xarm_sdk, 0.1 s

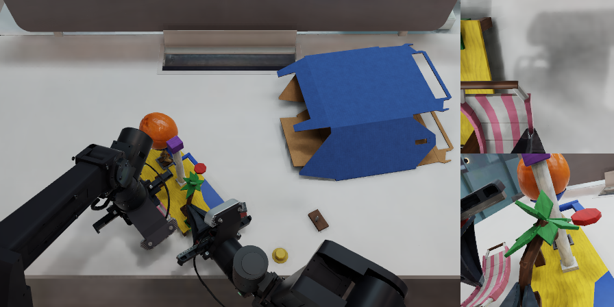R 353 92 92, 78 63 -1, 60 -74 -31, 7. L 361 193 72, 14 -6 -99, -61 78 -13, 3. Camera -3 10 867, 53 1 -85, 1 -100 -1
right.set_servo_cartesian([353.4, 92.3, 91.6, -91.7, -71.9, -49.4])
right.set_gripper_position(63)
left.set_servo_cartesian([361.5, 193.5, 71.8, -172.5, 4.3, -141.5])
left.set_gripper_position(25)

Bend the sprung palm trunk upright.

right.set_servo_cartesian([353.4, 92.3, 91.3, -92.0, -71.9, -49.2])
left.set_servo_cartesian([373.9, 182.6, 73.0, -172.5, 4.3, -141.5])
left.set_gripper_position(0)
